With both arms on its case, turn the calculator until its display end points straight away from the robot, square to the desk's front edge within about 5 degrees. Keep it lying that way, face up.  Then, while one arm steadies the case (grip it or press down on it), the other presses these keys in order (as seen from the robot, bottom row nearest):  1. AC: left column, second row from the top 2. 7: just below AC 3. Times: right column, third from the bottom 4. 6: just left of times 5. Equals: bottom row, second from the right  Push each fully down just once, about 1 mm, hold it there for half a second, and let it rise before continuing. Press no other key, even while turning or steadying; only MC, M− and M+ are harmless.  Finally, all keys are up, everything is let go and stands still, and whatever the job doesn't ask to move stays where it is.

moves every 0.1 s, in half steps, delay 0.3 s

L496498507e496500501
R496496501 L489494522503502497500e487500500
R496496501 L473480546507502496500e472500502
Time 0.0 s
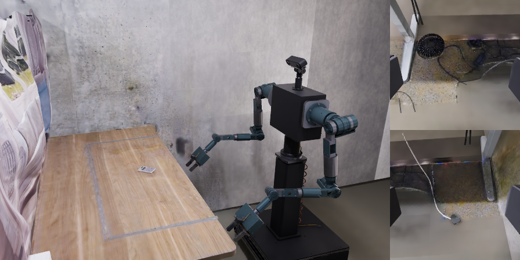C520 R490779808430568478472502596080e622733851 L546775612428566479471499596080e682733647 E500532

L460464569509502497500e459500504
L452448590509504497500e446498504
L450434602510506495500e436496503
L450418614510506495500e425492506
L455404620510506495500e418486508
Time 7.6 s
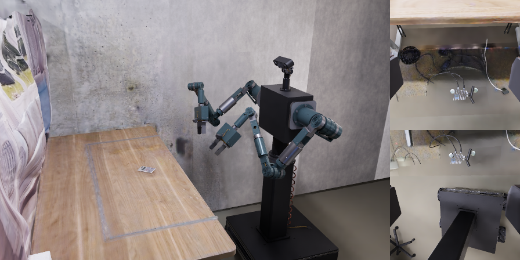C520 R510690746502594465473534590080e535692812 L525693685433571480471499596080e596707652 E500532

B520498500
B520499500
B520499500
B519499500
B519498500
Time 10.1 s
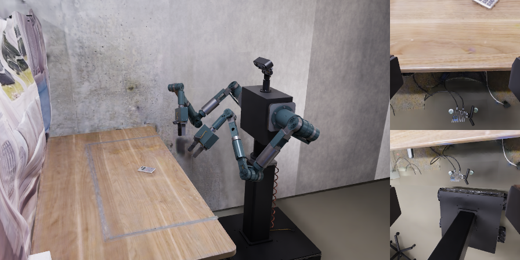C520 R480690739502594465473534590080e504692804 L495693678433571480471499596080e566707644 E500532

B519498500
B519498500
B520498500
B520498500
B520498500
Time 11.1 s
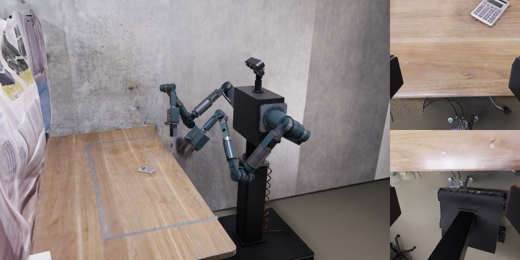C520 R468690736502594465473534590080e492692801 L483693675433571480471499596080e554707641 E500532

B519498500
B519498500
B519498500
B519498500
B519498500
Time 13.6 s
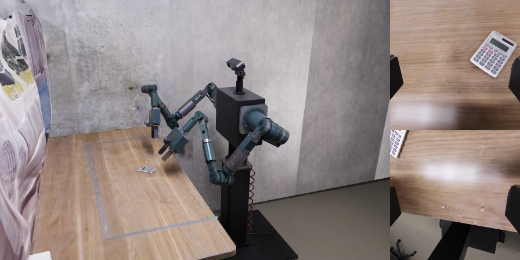C520 R441690729502594465473534590080e465692794 L456693668433571480471499596080e527707635 E500532

R487506425492496498500e495482484
R485512397491496495500e492474477
R482520380489496495500e492466472
R480526368489500496500e492462470
R478536368490504497500e493456469
R474542379492506500500e495458469
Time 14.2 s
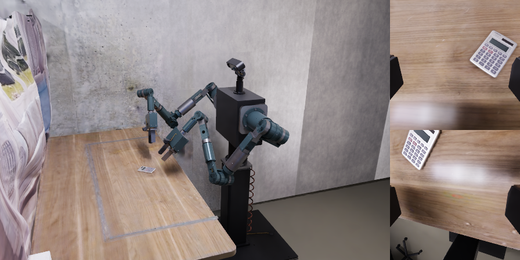C520 R438692710505591459472541587080e464687791 L456693668433571480471499596080e527707635 E500532

R467546396494510500500e496458472
R461548415495512503500e497460474
R460544438496512505500e498466480
R468534461499510504500e498474485
R479520479e499484489
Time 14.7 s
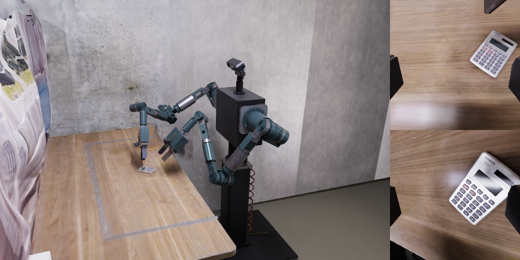C520 R430703678503587450478549584080e463677783 L456693668433571480471499596080e527707635 E500532

R494508492e500494494
hold
hold
hold
hold
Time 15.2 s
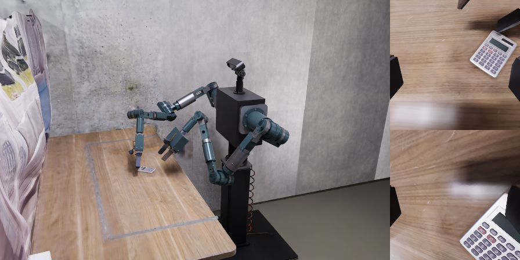C520 R424709671498586449482550585080e462672780 L456693668433571480471499596080e527707634 E500532

L495506503500504500500e501502498
L480520511497516497500e506506487
L465538519496532493500e513512472
L456552522496542493500e519516460
L455558524497546495500e525520453
L459558525501548498500e528520450
L464552521504544501500e530518449
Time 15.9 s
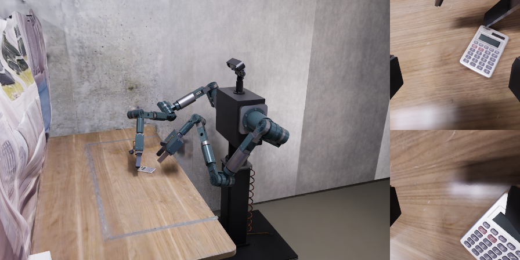C520 R424709671498586449482550585080e462672780 L450698672432573491489502599080e529709630 E500532

L471540514505536504500e526514456
L481530507505528504500e521510467
L489516501503516503500e513506479
L496506499e504502493
hold
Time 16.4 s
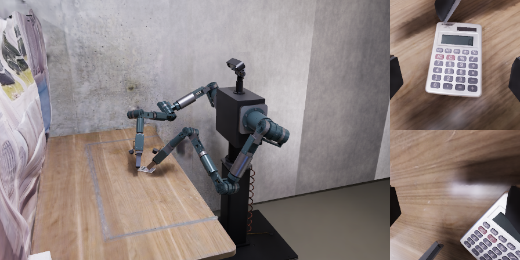C520 R424709671498586449482550585080e462672780 L440711679434572520530500595080e535713619 E500532

hold
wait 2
R498502499 L500506500
R499502498 L500508500
R499502498 L500510500
R499502498 L498510499
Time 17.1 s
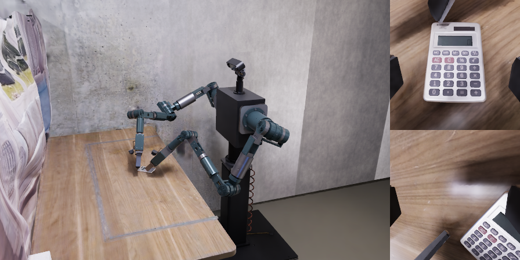C520 R424709671498586449482550585080e462672780 L439712679434571524534500594080e537713616 E500532

R499504498 L498510499
R501504498 L500508500
L500508500498500499489e505508512
R501504498 L500508500498500499489e507508512
R498504499 L502508501
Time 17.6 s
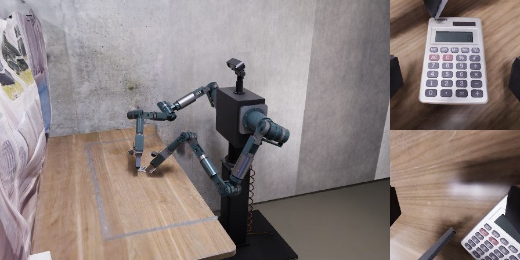C520 R424709670498586449482550585080e463671780 L439715679435571525535499594080e538714616 E500532

Re493494508 L500508500
R500504500e493492508 L500508500
R500504500 L500508500
L500506500
hold
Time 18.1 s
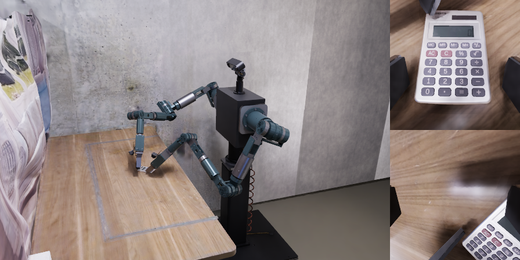C520 R425710669498586449481550584080e462671780 L439717679435572524535500594070e539715618 E500532

hold
hold
R498504501 L501500498500500500480
R498508501 L501500498500500500480
R499508502 L500500500500500500493
R499506502 L500500500500500500494
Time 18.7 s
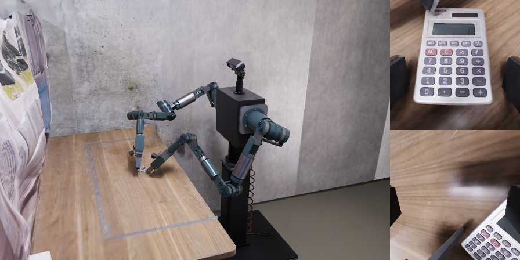C520 R424710669498586449481550585080e462671780 L439717679435572524535500594064e539716618 E500532

R499506502 L500500500500500500494
R500508500 L500502500500500500494
R500508500 L500502500500500500504
R500506500
hold
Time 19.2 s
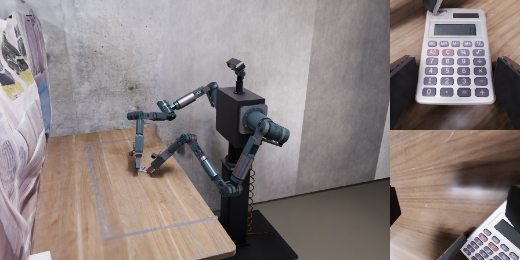C520 R424711670498586449482550585080e462671781 L439717679434572524535500594056e540716618 E500532

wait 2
L501500504500492500500
R500504500 L500500506500484500500
L500500513500480500500
L500502515500476500500
L499502516500474500500
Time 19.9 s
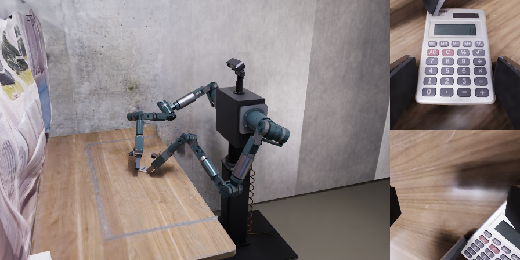C520 R424711669498585448481551584080e462671781 L439717679433572521530500595056e539716620 E500532

L499500518502476501500
L498498512502484501500
L499502510500486500500
L496500511500484500500
L498500512500484500500
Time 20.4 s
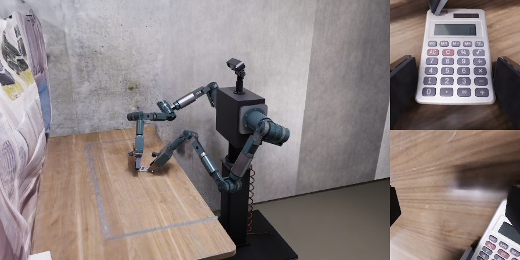C520 R424711669498585448481551584080e462672781 L438717682430571506508500600056e538716630 E500532

L500502508500488500500
Re494492506 L498500508500490500500
Re494492506 L496500507500486500500e486488510
L498500508500486500500e484488510
L498500508500488500500
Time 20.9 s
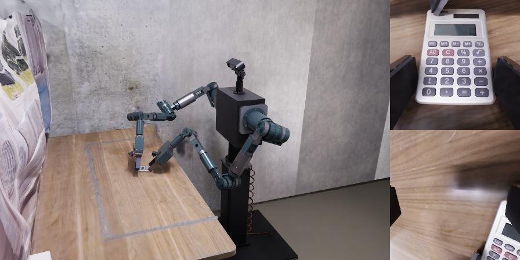C520 R424711669498585448481551584080e462671781 L438717684430571496494500600056e536715637 E500532

L498500506502492501500
L498500506500492500500
L496502505500488500500
L495500509502486501500
L498500508500488500500e485486508
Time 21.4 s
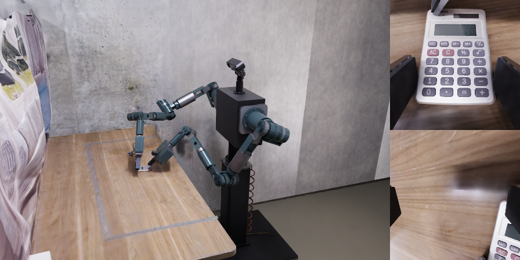C520 R424711669498585448481551584080e461670782 L437717686431571488484500599056e534713641 E500532

L498502506500488500500e484484505
L494500505500486500500
L496500507500488500500
L499500504
hold
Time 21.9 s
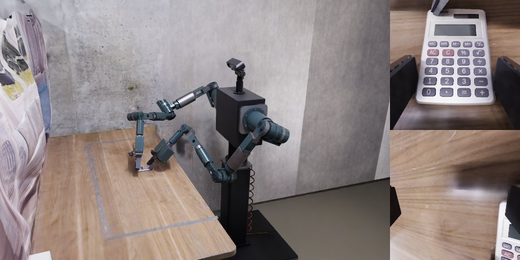C520 R424711669498585448481551584080e461670782 L436717687432571480472500596056e531710644 E500532

hold
hold
L500502500502500501514
L500500500500500500512
hold
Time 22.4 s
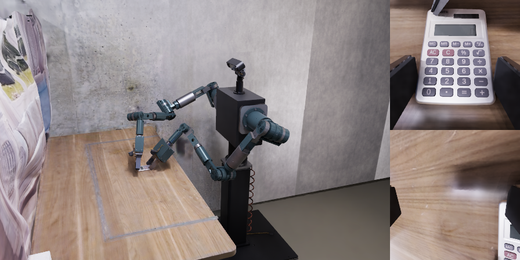C520 R424711669498585448481551584080e461670782 L436717688433571477468500595056e530709647 E500532

hold
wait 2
L500488500
L500478500
L499476502
L495484494510504503465
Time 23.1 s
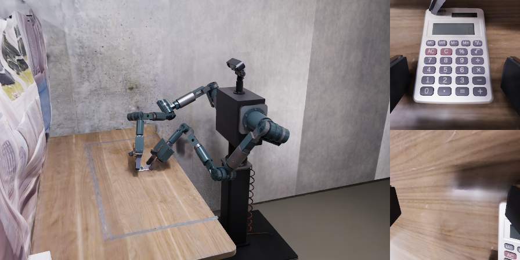C520 R424711669498585448481551584080e461670782 L436717688434571478468500595068e530709647 E500532

L491490489519510506465e504512453
L491494487519508506486e504512447
L495496488509504505500
L495500490507504504481
L492500491513506504482
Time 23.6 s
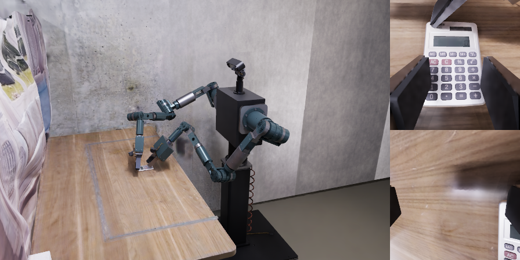C520 R424711669498585448481551584080e461670782 L435713687431571487473491596036e530709643 E500532

L493500489513508504494
L495500488513506504500e509510463
L498502493508502502500e502502473
L498500493506502502482
L496498493510506503482
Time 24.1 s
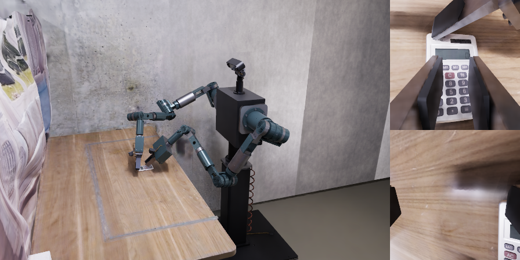C520 R424711669498585448481551584080e461670782 L433712685428569500479479595018e533712635 E500532

L495500490510506503500
L495502490510504503500
L496500493509504505500
L498500493508504502500
L499506496
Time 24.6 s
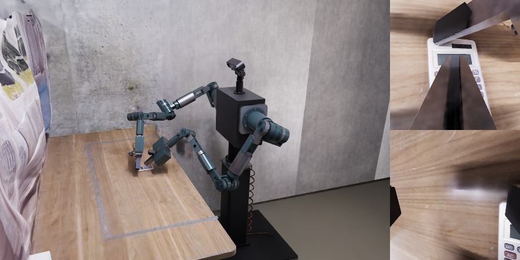C520 R424711669498585448481551584080e461670782 L432712684426567509484470594000e535714629 E500532

L499508498
L500506500e497498489
L500506500e497498489
L499508498
L500508500
